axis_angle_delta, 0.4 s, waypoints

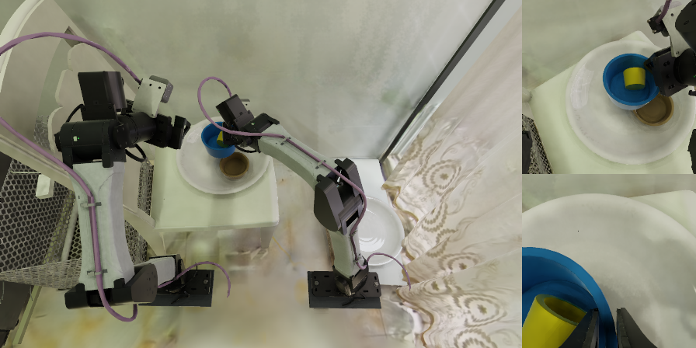R 422 86 539, 62 21 -76, 15 -98 -15, 10. L 291 224 748, 71 -27 -65, -35 -94 0, 90. Camera -132 20 1257, 49 -2 -87, 1 -100 2

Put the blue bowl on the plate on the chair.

right position: 2.6 3.7 -1.8; rotation: -0.35 -0.50 -0.80 3.8; gripper: 0.0
left rotation: -0.48 -0.68 -0.55 0.2
